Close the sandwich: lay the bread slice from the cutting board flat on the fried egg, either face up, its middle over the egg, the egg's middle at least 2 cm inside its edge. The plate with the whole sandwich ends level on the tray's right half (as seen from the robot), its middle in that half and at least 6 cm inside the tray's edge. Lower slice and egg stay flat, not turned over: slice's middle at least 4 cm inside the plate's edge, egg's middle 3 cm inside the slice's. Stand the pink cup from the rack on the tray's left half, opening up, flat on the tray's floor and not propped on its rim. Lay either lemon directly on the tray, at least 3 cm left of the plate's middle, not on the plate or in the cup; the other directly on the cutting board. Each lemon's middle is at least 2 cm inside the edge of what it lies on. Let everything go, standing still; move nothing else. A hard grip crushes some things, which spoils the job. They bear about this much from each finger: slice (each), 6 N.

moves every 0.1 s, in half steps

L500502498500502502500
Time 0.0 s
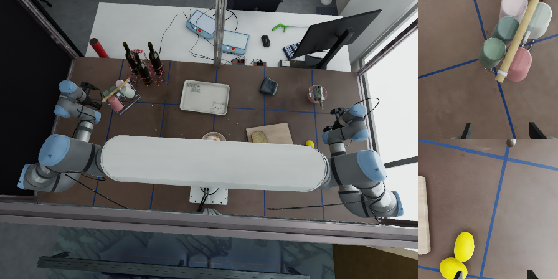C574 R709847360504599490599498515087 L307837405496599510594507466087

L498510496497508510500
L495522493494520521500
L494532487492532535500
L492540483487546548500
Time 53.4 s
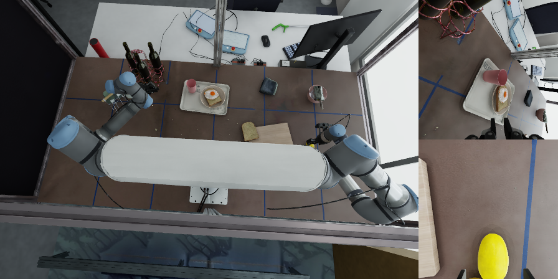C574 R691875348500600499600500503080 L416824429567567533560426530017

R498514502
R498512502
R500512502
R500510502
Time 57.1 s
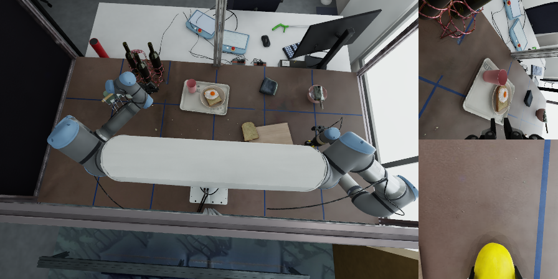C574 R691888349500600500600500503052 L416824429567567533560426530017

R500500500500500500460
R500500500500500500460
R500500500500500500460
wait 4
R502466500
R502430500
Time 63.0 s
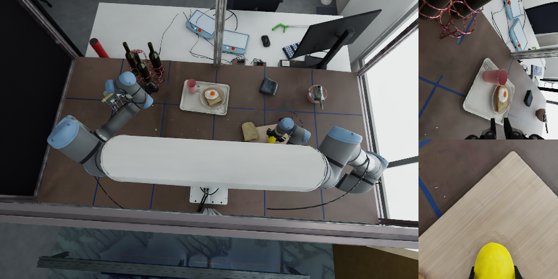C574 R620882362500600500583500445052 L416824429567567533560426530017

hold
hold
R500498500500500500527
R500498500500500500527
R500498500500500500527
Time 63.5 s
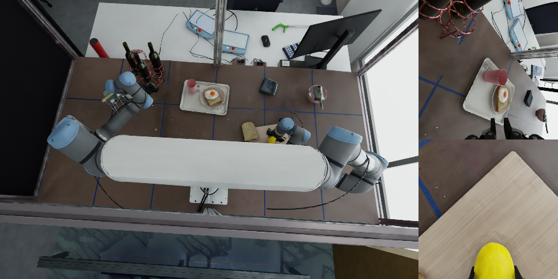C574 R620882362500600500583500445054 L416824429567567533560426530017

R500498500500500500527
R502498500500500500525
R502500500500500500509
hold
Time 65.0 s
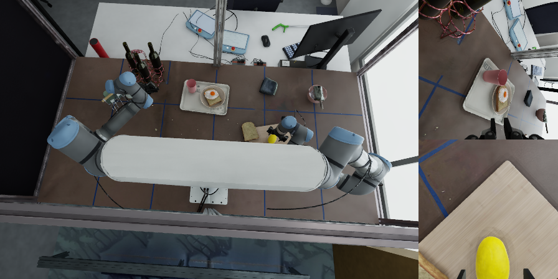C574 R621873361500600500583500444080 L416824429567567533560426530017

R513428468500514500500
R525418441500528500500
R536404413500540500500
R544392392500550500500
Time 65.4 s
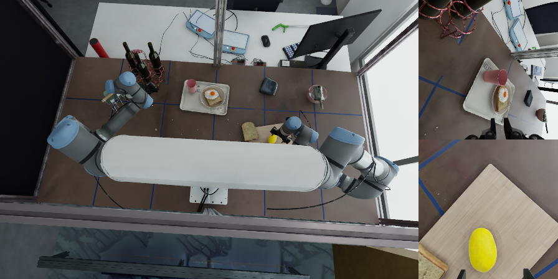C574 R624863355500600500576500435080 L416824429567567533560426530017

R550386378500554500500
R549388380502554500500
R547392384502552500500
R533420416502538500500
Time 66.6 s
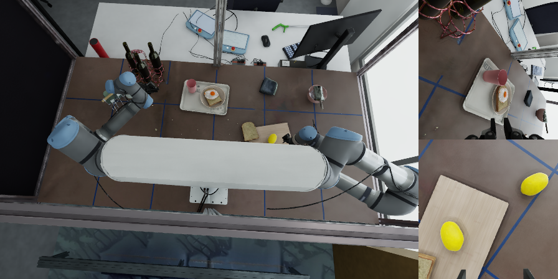C574 R632845335500600500553500415080 L416824429567567533560426530017

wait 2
R506508503500506498500
R528526503497518492500
R561554505494538483500
R599586505492560469500
R633610503491580457500
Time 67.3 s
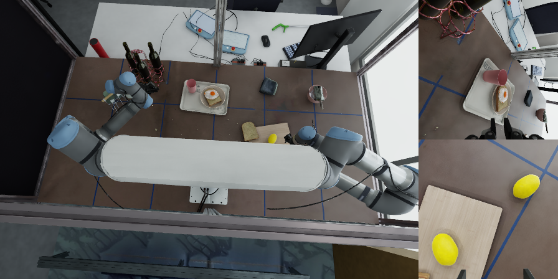C574 R638851335506600498542496409080 L416824429567567533560426530017

R663626498494596446500
R682630493497606438500
R692626486500610434500
R689612483504606431500
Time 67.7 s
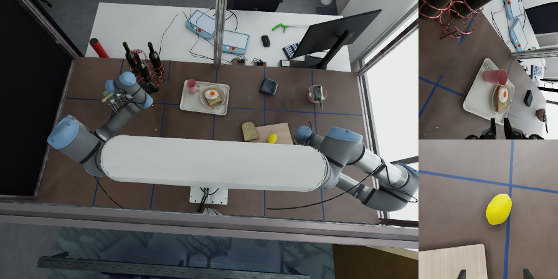C574 R659866334527596489499489401080 L416824429567567533560426530017

R673594480509596435500
R649574479509582441500
R611552483509560455500
R573532488507540469500
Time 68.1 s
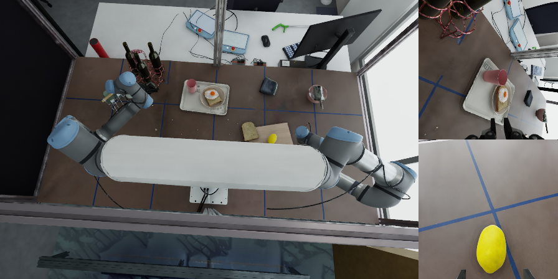C574 R677876332544587479463497407080 L416824429567567533560426530017

R543518493504524481500
R522510498501512490500
R512504499502506496500
R506502499
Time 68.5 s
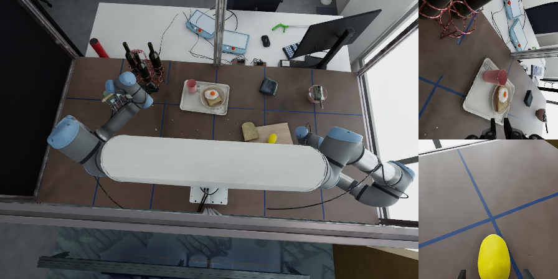C574 R680877331547585477456500410080 L416824429567567533560426530017

hold
hold
hold
hold
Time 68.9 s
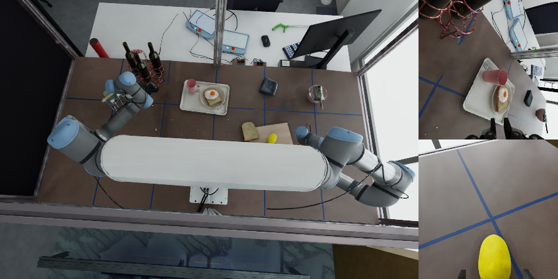C574 R681877331547585477455501410080 L416824429567567533560426530017

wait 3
R509522495
R530560482498498500500
R541580475
R538570478
R528550483
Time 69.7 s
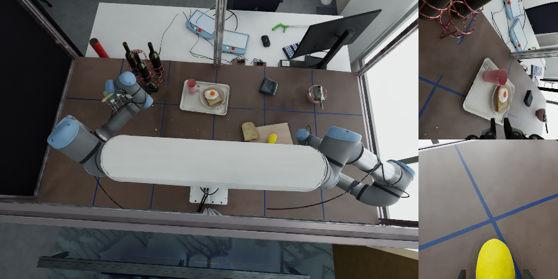C574 R685885329547585477456500410080 L416824429567567533560426530017

R517528490
R507514495
R504506498
hold
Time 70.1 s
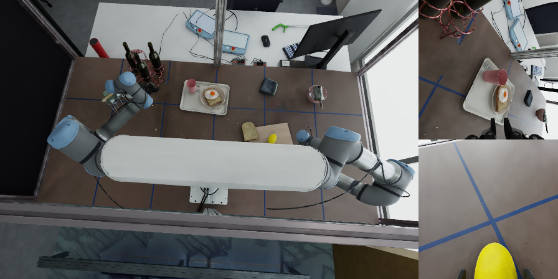C574 R686887328547585477456500410080 L416824429567567533560426530017

hold
hold
hold
hold
R498498500500498500460
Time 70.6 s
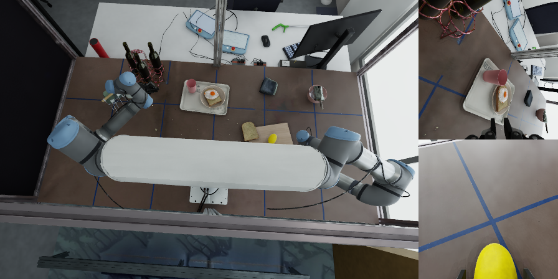C574 R686888328548585477456500410080 L416824429567567533560426530017

R498498500500498500460
R498500500500498500460
hold
R500500500500500500460
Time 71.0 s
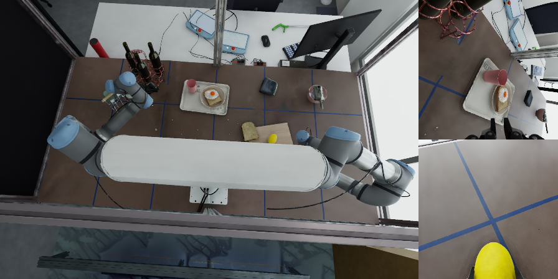C574 R686887328548585477457500410053 L416824429567567533560426530017

R500500500500500500460
R500500500500500500460
R500500500500500500460
R500500500500500500460
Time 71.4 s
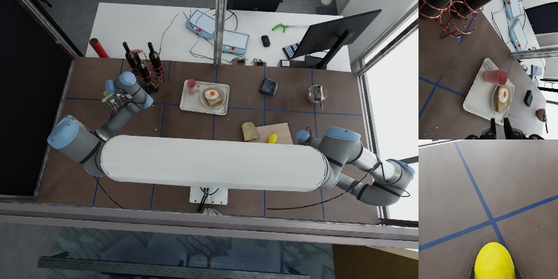C574 R686887328548585477457500410053 L416824429567567533560426530017

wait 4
R500462500
R500426500
R494406503
R489402505
R479408508
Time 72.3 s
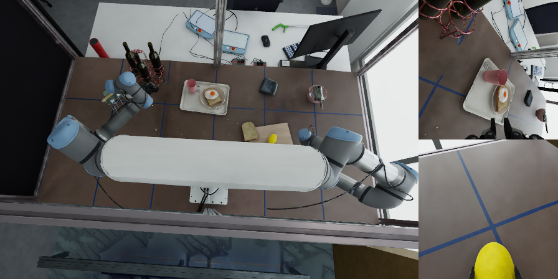C574 R686878329548585477457500410053 L416824429567567533560426530017

R469416514
R441410527
R416400540
R391390553
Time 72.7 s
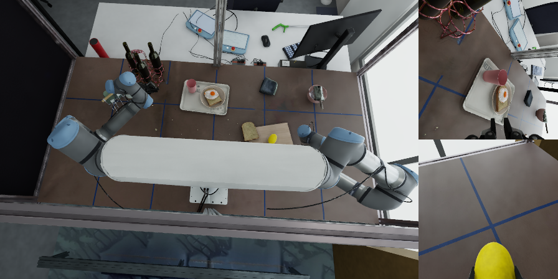C574 R680867332548585477457500410053 L416824429567567533560426530017

R376382560
R403408547
R399406548
R397404550
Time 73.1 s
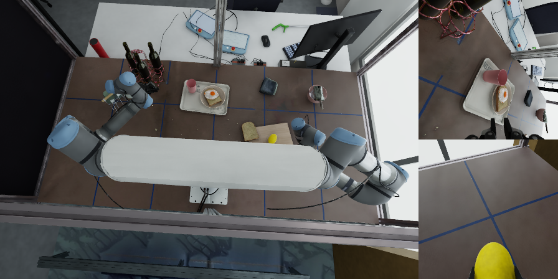C574 R667855338548585477457500410053 L416824429567567533560426530017

R386396555
R374386561
R403410547
R399406548
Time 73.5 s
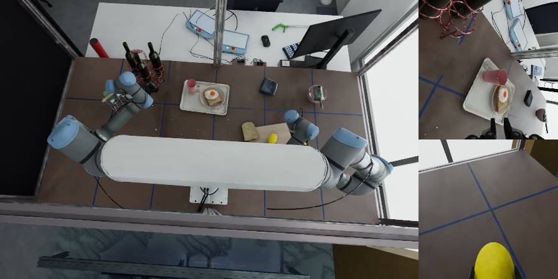C574 R653843345548585477457500410053 L416824429567567533560426530017

R395404550
R386394555
R376386560
R403410547
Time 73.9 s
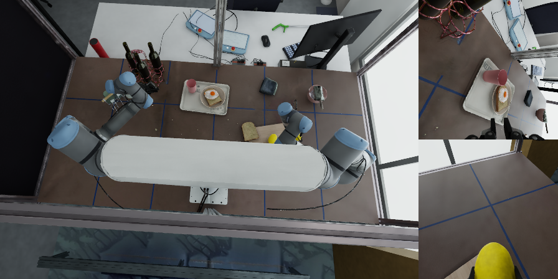C574 R640831351548585477457500410053 L416824429567567533560426530017

R399406548
R395404550
R416424540
R441444529
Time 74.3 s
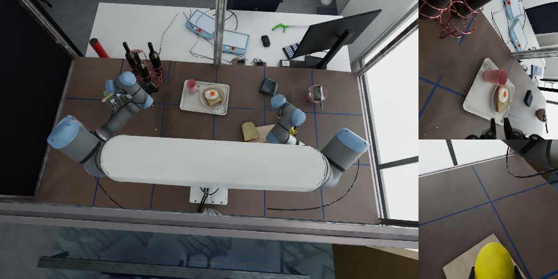C574 R629820357548585477457500410053 L416824429567567533560426530017

R466466516
R483482508
R490492503
R494496503
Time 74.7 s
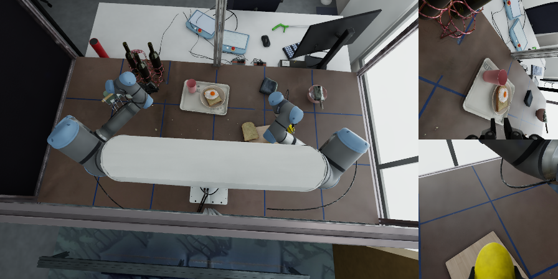C574 R626817358548585477457500410053 L416824429567567533560426530017

hold
hold
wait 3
R496506504502498500490
R484514522500490502490
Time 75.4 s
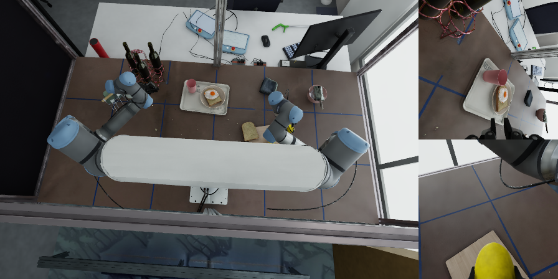C574 R625817358548585477457500410053 L416824429567567533560426530017

R463528548499478506490
R437546582497464510490
R404562616496448515490
R372580645494432517490
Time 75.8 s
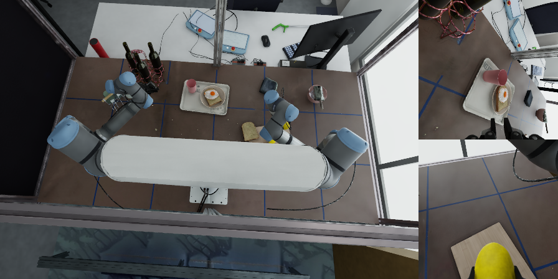C574 R619822367547586482469497405053 L416824429567567533560426530017

R340594669494418519490
R366576636496434515490
R344584649496424515490
R317592660496416515490
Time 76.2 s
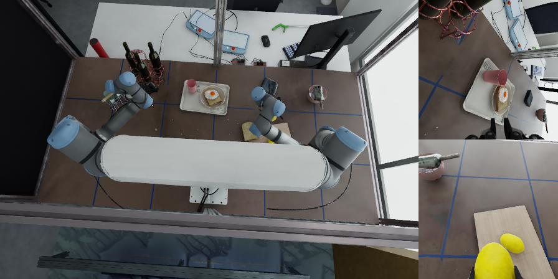C574 R601832385544589494499494400053 L416824429567567533560426530017

R349574628497432512490
R317584644497418512490
R288590651497408512490
R324572621499424510490
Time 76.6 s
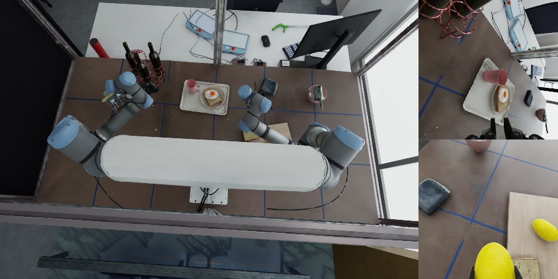C574 R580843403539592507533493406053 L416824429567567533560426530017

R289580631501414510490
R263582632503406510490
R307564604503424508490
R277566608505414507490
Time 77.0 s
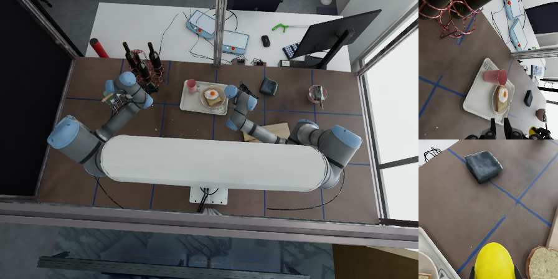C574 R555852418530593520564496423053 L416824429567567533560426530017

R256564602509406505490
R302550579508424503490
R279548577510418503490
R266544569514414502490
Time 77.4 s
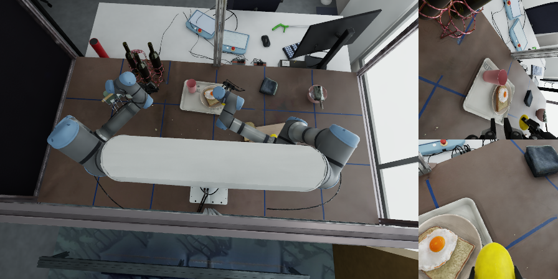C574 R530859429519593531586499449053 L416824429567567533560426530017

R246540565516408500490
R296530547514428500490
R297524539516428500490
R304516528518432498490
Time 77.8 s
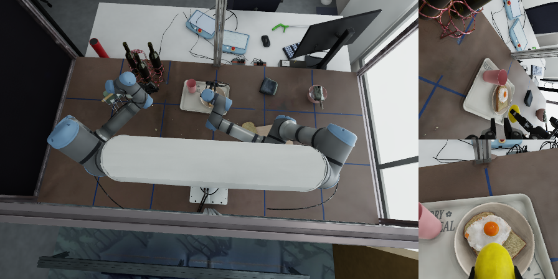C574 R503863436507591541598501480053 L416824429567567533560426530017

R303512522520432498490
R311506515522436498490
R332502509520442498490
R364498503518454498490
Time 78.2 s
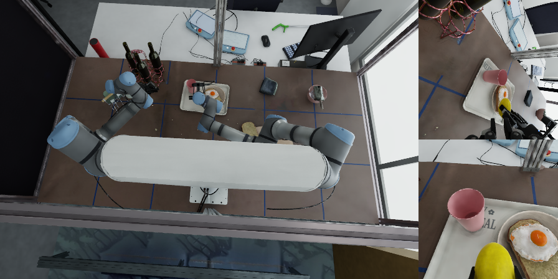C574 R484865438497588548600501505053 L416824429567567533560426530017

R399496499514466498490
R435496497508478499490
R461496496506488499490
R477498497502494500490
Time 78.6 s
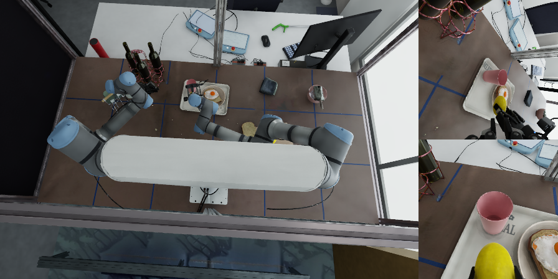C574 R472864439491585552598500518053 L416824429567567533560426530017

R488498497
R492498499
R494498499
R494498499
